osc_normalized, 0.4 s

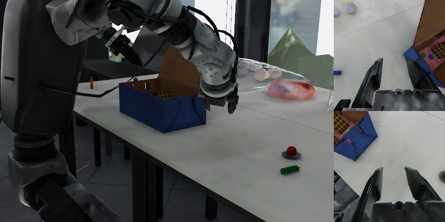R 262 -250 85, 50 48 -72, 62 -78 -9, 40. L 326 184 115, 59 -43 -68, -54 -84 7, 43. Camera -313 -909 326, 54 80 -27, 83 -56 0

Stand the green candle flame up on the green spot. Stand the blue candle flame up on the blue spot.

[-0.030, -0.346, -0.078, -0.054, 0.070, -0.413, 0.21, 0.087, 0.249, -0.063, 0.037, 0.065, 0.444, 0.03]
